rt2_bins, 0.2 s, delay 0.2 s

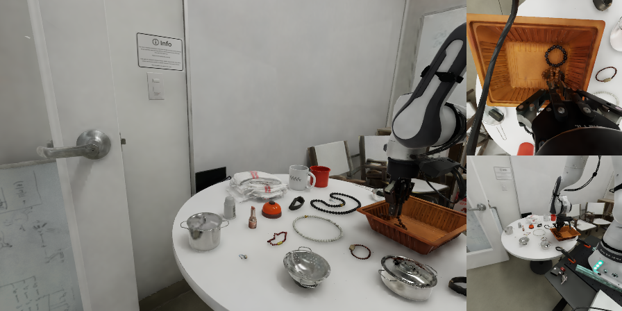R 458 -165 70, -2 1 -100, 36 93 1, 15. Camera 430 639 403, 61 -75 -25, -78 -63 1

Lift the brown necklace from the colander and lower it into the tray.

0 127 127 124 128 128 128 255
